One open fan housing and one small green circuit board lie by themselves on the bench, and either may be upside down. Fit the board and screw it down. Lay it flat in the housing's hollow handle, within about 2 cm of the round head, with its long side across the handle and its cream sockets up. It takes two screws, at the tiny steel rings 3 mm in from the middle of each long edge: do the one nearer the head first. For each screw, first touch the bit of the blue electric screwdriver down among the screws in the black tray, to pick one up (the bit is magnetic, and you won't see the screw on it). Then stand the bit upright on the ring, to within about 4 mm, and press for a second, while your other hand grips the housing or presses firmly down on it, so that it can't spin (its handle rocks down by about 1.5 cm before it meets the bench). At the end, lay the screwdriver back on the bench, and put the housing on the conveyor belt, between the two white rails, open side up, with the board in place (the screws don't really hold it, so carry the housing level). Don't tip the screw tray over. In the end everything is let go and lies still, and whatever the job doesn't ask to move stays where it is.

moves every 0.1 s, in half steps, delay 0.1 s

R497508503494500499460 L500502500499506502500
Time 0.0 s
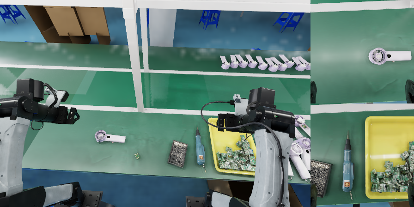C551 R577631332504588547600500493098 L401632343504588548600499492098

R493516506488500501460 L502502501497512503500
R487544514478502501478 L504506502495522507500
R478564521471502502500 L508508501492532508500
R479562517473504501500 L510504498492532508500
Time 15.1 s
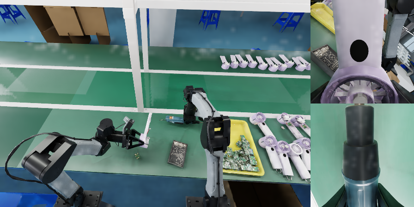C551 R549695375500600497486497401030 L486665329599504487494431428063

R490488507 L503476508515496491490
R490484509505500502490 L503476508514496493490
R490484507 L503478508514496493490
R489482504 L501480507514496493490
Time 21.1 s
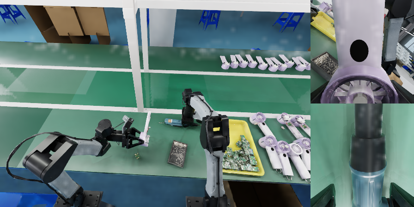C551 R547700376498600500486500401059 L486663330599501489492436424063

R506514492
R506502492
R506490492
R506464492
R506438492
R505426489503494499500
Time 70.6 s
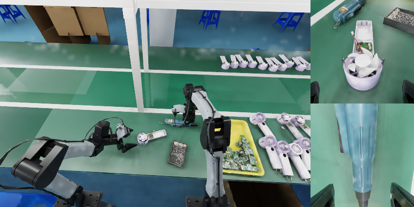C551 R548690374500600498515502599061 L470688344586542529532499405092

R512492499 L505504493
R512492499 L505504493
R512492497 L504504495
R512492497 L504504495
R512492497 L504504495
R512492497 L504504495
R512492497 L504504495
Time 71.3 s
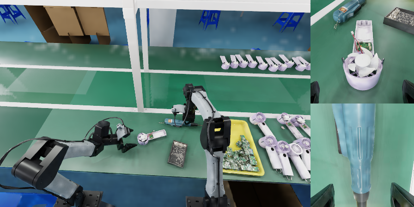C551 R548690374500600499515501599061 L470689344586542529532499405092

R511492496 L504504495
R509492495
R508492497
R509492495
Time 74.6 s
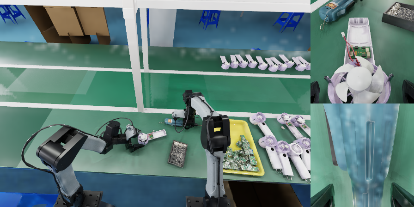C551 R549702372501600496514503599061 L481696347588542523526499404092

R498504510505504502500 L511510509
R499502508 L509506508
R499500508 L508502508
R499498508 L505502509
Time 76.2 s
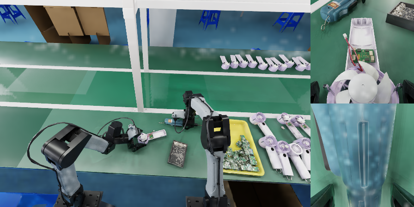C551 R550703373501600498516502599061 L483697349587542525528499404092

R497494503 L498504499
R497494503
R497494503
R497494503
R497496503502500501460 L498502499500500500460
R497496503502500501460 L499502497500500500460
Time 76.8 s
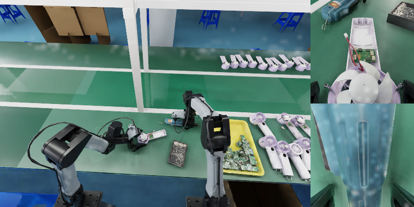C551 R550703373501600498516502599043 L483698349587542526529499404074

R497496503502500501460 L499502497500500500460
R497496501502500501471 L498502499500500500470
R497496501502500501471 L499502497500500500470
R497494501502500501471 L499502497500500500470
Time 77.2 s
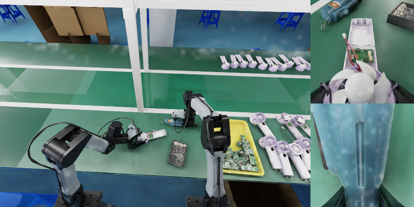C551 R550703373501600498516502599030 L483698349587541526529499404063

R497496501 L497502497
R497496501 L497502497
R499496502 L497502497
R499496502 L497502497
R497494501 L497502497
R497496501 L497502497
R497496501 L497502497
R499496502
R497496501
R497496501
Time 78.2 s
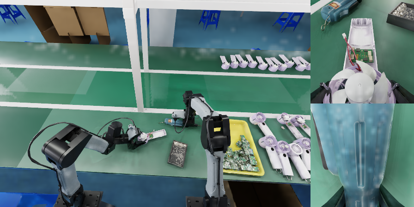C551 R550703373501600498516502599030 L483698349587541526529499404063

R497494501
R497496501
R497496501
R499484502
R499472502
R497446501
R497418501
R496392505504500506490
R493380506507502510490
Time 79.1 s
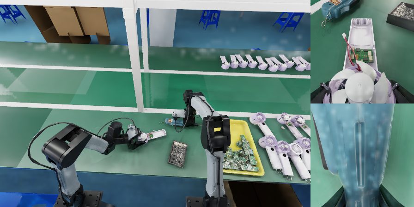C551 R550697373502600497516503599030 L483698349587541526529499404063

R489384495508502521490
R486390483510504533490
R478392471513504545490
R468386469518504554490
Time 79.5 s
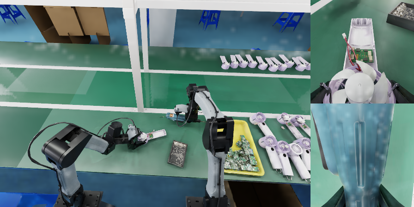C551 R551686372494600499520502598030 L483698349587541526529499404063

R455388458522502560490
R445390456525502563490
R436394452526500566490
R430392454528500567490
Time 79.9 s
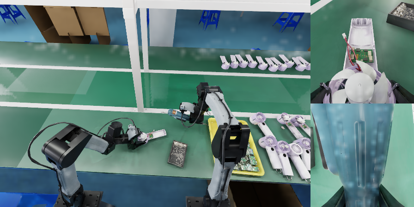C551 R549674362473596504525503597030 L483698349587541526529499404063

R429390454531502568490
R427390453530502570490
R426390450532502571490
R426392450532504573490
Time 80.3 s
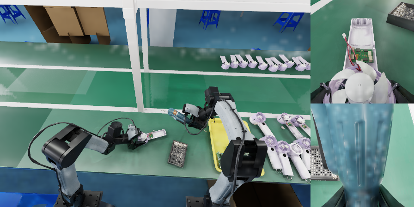C551 R543664351452587513529501596030 L483698349587541526529499404063

R426398450532504573490
R428398451533502575490
R432404457533502575490
R435406463535502574490
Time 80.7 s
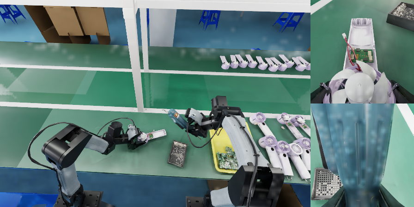C551 R537658339433571523534502594030 L483698349587541526529499404063

R439416469535500574490
R446420474537500575490
R453430484538498573490
R460436491540496572490
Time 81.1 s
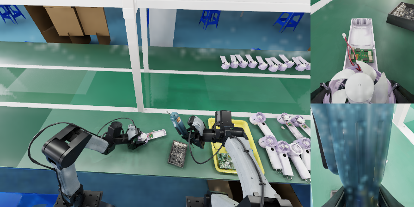C551 R531657331420550533542507591030 L483698349587541526529499404063

R467444501542494564490
R474450508542492553490
R481436514542488538490
R485434513542486525490
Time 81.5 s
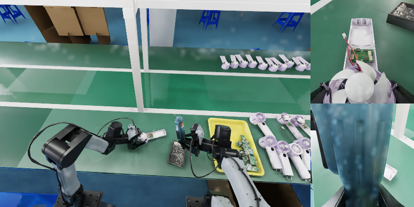C551 R528663329413529540546515588030 L483698349587541526529499404063

R488436512543484517490
R489454506538484512490
R490468502531484509490
R492466503529486508490
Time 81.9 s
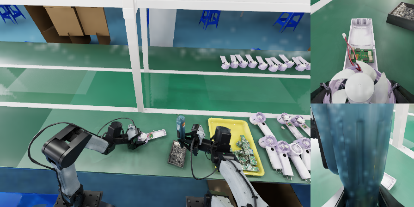C551 R528662330412523541544512589030 L483698349587541526529499404063

R492466503528486506490
R493466501528486506490
R493472501528486506490
R493472501528488506490
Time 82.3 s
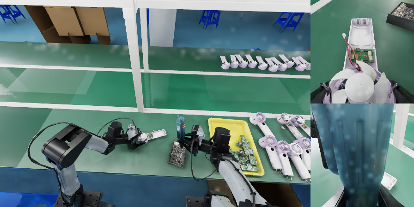C551 R528663331411522541544512589030 L483698349587541526529499404063

R493470501526488505490
R492462503529488504490
R492458503529488504490
R492458503527488503490
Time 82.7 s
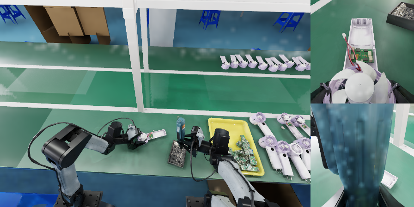C551 R528664331411521541544511589030 L483698349587541526529499404063

R493460501524488504490
R493460501524488504490
R493460501524488504490
R493460501524488504490
R493460501524488504490
R493460501524488504490
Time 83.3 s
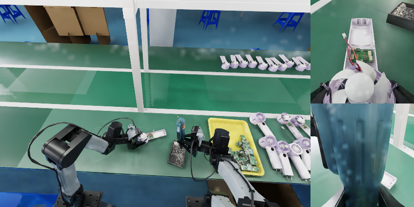C551 R528664330411520541544511589030 L483698349587541526529499404063

R493464501523488503490
R494468504521492503490
R498474505517494501490
R499478508515496500490
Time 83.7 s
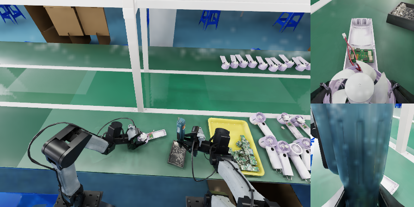C551 R527662330409517538540507591030 L483698349587541526529499404063

R499482506512498499490
R500482509512500499490
R500482509512500499490
R500482509512500499490
R500482509512500499490
R501482507512500499490
R501482507512500499490
R501482507512500499490
R499482506512500499490
R500482509512500499490
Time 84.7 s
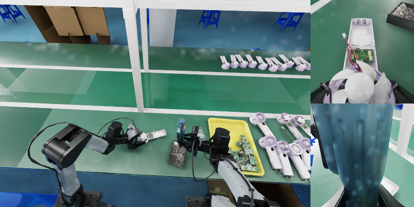C551 R527662330409516538539506592030 L483698349587541526529499404063

R499484506510500498490
R499486506510500498490
R499486506510500498490
R501486507509500500490
R501486507507500499490
R499486506509500500490
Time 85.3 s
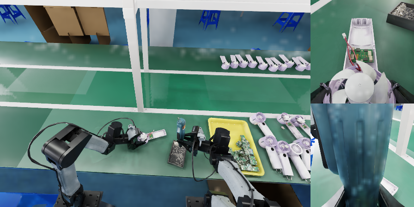C551 R527661330409516538539505592030 L483698349587541526529499404063

R499486506507500499490
R499486506507500499490
R500488504507500499490
R500488504507500499490
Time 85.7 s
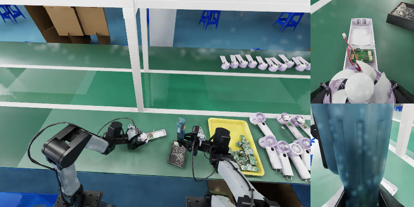C551 R527661330409515538539505592030 L483698349587541526529499404063

R499488506507500499490
R500488504507500499490
R500488504507500499490
R500488504507500499490
R500488504507500499490
R500488504507500499490
R500494504507500499490
R500502504507500499490
R500520504507500499490
R500538504
R499554502
R500556500
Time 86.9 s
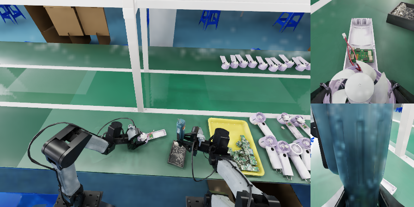C551 R527666331409515538539505592030 L483698349587541526529499404063

R499544502507500499490
R501536503510500498490
R501532503508502497490
R502534501503502497490
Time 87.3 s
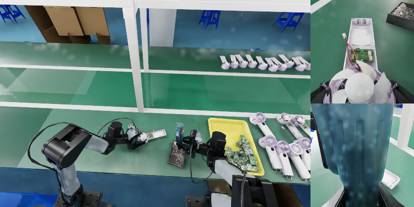C551 R527673331409516538539506592030 L483698349587541526529499404063

R502536496499504497490
R503538497493506497490
R504534495491508496490
R505538498487510494490
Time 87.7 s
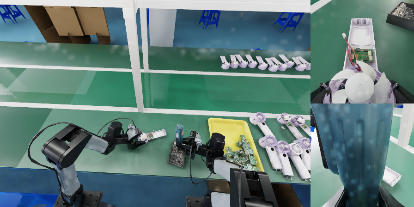C551 R527675330408515537538505592030 L483698349587541526529499404063

R505538498487510494490
R505538498487510494490
R505532498489508495490
R504528500492508494490
R503508499500504496490
R501490498508500497490
R498462499514498497490
R497436501520494500490
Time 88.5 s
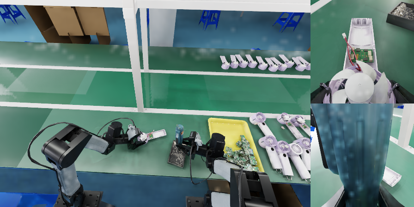C551 R527674330408515537538504592030 L483698349587541526529499404063

R497410501522494501490
R498400504519492502490
R496398500510494502490
R493402501501494503490
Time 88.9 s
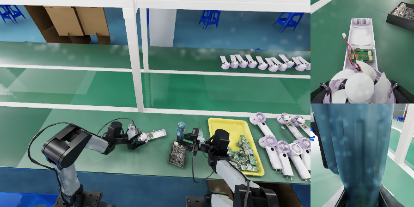C551 R526658331407509535534490594030 L483698349587541526529499404063

R475412513492490503490
R456420525485488504490
R436446536482486505490
R428472545480488506490
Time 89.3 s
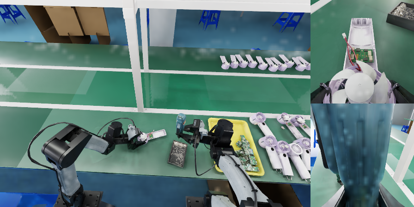C551 R521643332403507525525489596030 L483698349587541526529499404063

R428486554482492505490
R427490562489498504490
R426484568498502504490
R424484569502502505490
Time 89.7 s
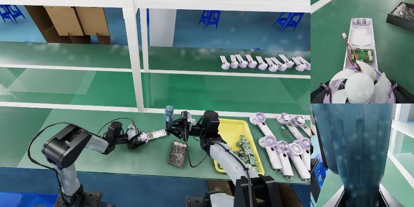C551 R508644338401507513513501599030 L483698349587541526529499404063

R447484557505506504490
R450496555507506505490
R447506556508504506490
R438512558508500508490
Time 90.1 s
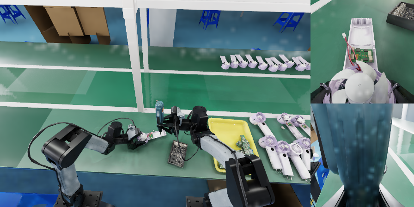C551 R499647343400505508508504600030 L483698349587541526529499404063

R444532554506500507490
R456540546506502507490
R472524538510504507490
R484522528512506507490
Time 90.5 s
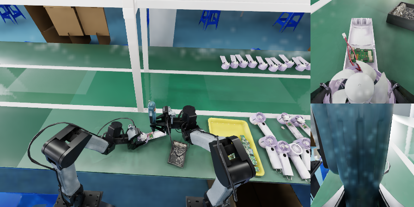C551 R492657348400505502502510600030 L483698349587541526529499404063

R489516521515508506490
R491516516515508506490
R493516512509508504490
R494520508505508502490
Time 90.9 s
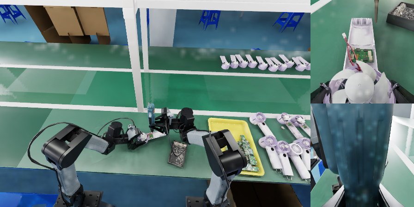C551 R491661350400502502502506600030 L483698349587541526529499404063

R497522507504508502490
R495526507504508502490
R496528509502508501490
R496522509502510501490
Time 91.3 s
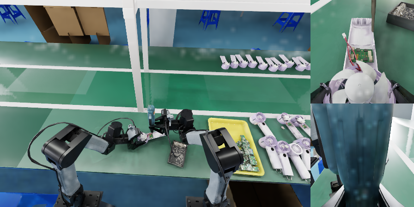C551 R491664349400502501501505600030 L483698349587541526529499404063

R496516509502510501490
R497512507502510501490
R496506509504510502490
R496502509504510502490
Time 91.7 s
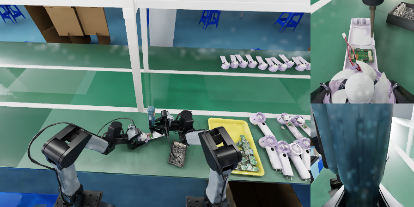C551 R491665349400502501501504600030 L483698349587541526529499404063

R495500511504510502490
R495498511504510502490
R495500511504510502490
R495500511502510501490
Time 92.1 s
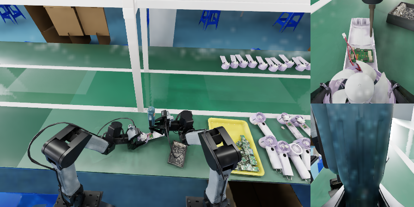C551 R491664349400501500501503600030 L483698349587541526529499404063

R495500511502512501490
R495502511502512501490
R495502511502512501490
R495502511502512501490
R495502511502512501490
R495502511502512501490
R497502512500510500490
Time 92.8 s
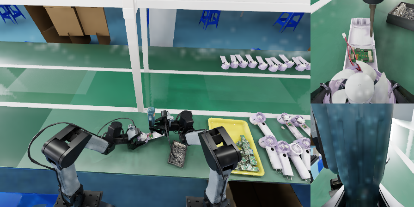C551 R491665349400501500500502600030 L483698349587541526529499404063

R499500513500510500490
R501498513500508500490
R500500509500506500490
R501500507
